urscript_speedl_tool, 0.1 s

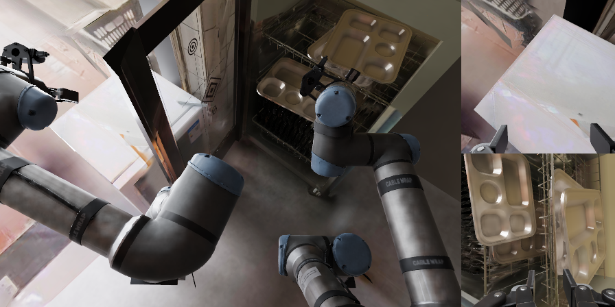R 328 628 545, 39 62 68, 42 -78 46, 34. L -479 624 503, 2 87 49, 100 0 -3, 88. Camera 994, 0 88 47, 100 0 0

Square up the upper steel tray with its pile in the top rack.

speedl(in_tool([0.001, 0.003, 0.006, -0.02, 0.03, -0.04]), a=5) # right
rq_move(156) # right
speedl(in_tool([0.000, 0.000, 0.000, 0.00, 0.00, 0.00]), a=5) # left
rq_move(0) # left
